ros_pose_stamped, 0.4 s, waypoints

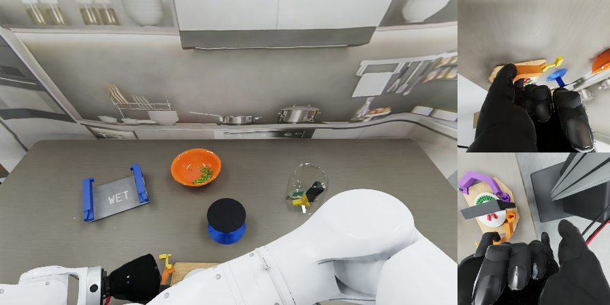R 158 113 94, -47 -35 -81, -65 -48 59, 29, tips -21 -131 176, -23 -177 177, -13 -137 112, 1 -131 102, 13 -132 90. L 293 136 42, -16 -26 -95, 52 -84 14, 10, tips 7 138 180, 3 164 177, 2 139 117, 13 138 106, 27 128 86. Camera 118 -33 696, 71 2 -70, 2 -100 -1
right_pose: {position: {x: 0.1575, y: 0.1127, z: 0.0937}, orientation: {x: 0.849, y: -0.428, z: -0.140, w: 0.277}}
right_gripper: {position: 0.0290}
right_thumb: {thumb_x: -0.0210, thumb_y: -0.1314, thumb_z: 0.1762}
right_index: {index_x: -0.0226, index_y: -0.1772, index_z: 0.1767}
right_middle: {middle_x: -0.0130, middle_y: -0.1367, middle_z: 0.1122}
right_ring: {ring_x: 0.0014, ring_y: -0.1309, ring_z: 0.1023}
right_little: {little_x: 0.0128, little_y: -0.1320, little_z: 0.0902}
left_pose: {position: {x: 0.2929, y: 0.1358, z: 0.0420}, orientation: {x: 0.952, y: 0.263, z: -0.114, w: 0.105}}
left_gripper: {position: 0.0104}
left_thumb: {thumb_x: 0.0074, thumb_y: 0.1377, thumb_z: 0.1797}
left_index: {index_x: 0.0031, index_y: 0.1641, index_z: 0.1766}
left_middle: {middle_x: 0.0021, middle_y: 0.1392, middle_z: 0.1171}
left_ring: {ring_x: 0.0131, ring_y: 0.1379, ring_z: 0.1065}
left_little: {little_x: 0.0268, little_y: 0.1283, little_z: 0.0864}

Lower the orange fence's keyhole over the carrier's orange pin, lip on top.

right_pose: {position: {x: 0.1573, y: 0.1128, z: 0.0936}, orientation: {x: 0.849, y: -0.428, z: -0.141, w: 0.276}}
right_gripper: {position: 0.0319}
right_thumb: {thumb_x: -0.0202, thumb_y: -0.1320, thumb_z: 0.1759}
right_index: {index_x: -0.0225, index_y: -0.1770, index_z: 0.1766}
right_ring: {ring_x: 0.0015, ring_y: -0.1309, ring_z: 0.1024}
left_pose: {position: {x: 0.3034, y: 0.1305, z: 0.0420}, orientation: {x: 0.954, y: 0.255, z: -0.114, w: 0.105}}
left_gripper: {position: 0.0030}
left_thumb: {thumb_x: 0.0071, thumb_y: 0.1376, thumb_z: 0.1799}
left_index: {index_x: 0.0030, index_y: 0.1644, index_z: 0.1768}
